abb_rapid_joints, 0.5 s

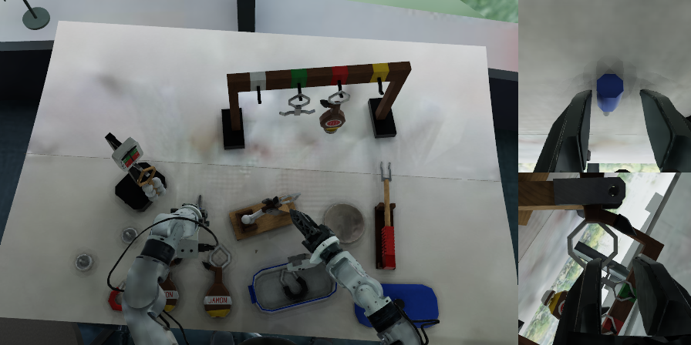R joints -34 -44 33 -4 -65 -8 7, 377 -46 123, 76 62 -19, -16 46 87, 24. L joints -75 46 -65 43 79 -52 -22, 398 194 14, 42 0 -91, 1 100 0, 36. Camera 73 27 1132, 37 1 -93, 6 -100 1
T_ROB_R: MoveAbsJ [-34.5,-44.2,33.4,-4.1,-65.2,-8.5,7.2], vmax, fine, tool0;
T_ROB_R: g_MoveTo 24.4;
T_ROB_L: MoveAbsJ [-75.4,46.4,-65.2,42.8,78.9,-51.9,-21.6], vmax, fine, tool0;
T_ROB_L: g_MoveTo 35.7;

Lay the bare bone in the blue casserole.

T_ROB_R: MoveAbsJ [-39.6,-39.4,35.5,3.1,-66.8,-8.5,6.2], vmax, fine, tool0;
T_ROB_R: g_MoveTo 23.9;
T_ROB_L: MoveAbsJ [-74.9,54.7,-60.6,29.5,68.7,-55.5,-33.5], vmax, fine, tool0;
T_ROB_L: g_MoveTo 35.8;
